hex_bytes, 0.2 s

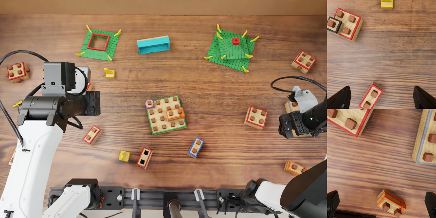R 395 702 207, -1 100 3, 99 1 16, 84. L -232 651 278, 0 89 46, 100 -1 0, 61. Camera 837, -1 93 36, 100 1 0

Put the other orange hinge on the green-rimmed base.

6B58818028007FC9DD19A80080080080080080059A
